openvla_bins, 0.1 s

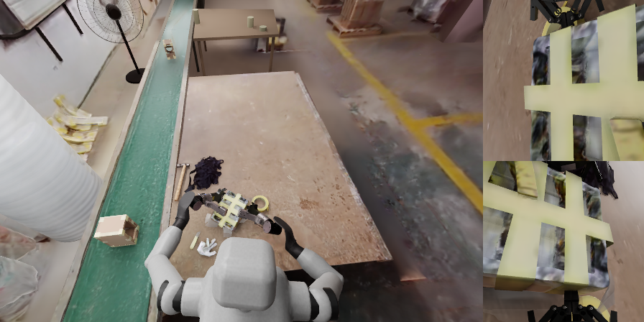R 42 284 1240, -46 -22 86, 37 -93 -4, 0. L -105 215 1298, 62 -2 79, -29 92 25, 0. Camera 1222, -1 -62 -78

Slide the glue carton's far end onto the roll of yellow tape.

136 127 128 127 124 122 1 134 131 125 128 125 123 2
